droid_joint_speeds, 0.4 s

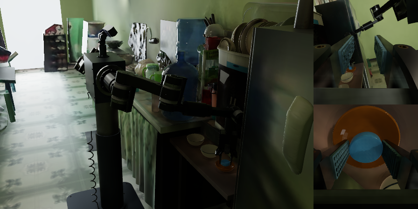R joints -14 36 -54 101 70 122, 550 -489 53, 12 18 -98, -82 57 1, 48. L joints 38 3 -110 -7 -73 -38, 299 152 357, -1 -99 15, -98 -2 -21, 30. Camera -332 -1656 908, 35 87 -34, 93 -37 0

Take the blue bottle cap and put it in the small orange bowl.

[-0.06, 0.03, 0.05, 0.01, -0.06, -0.03, 0.51, 0.00, 0.00, 0.00, 0.00, 0.00, 0.00, 0.63]
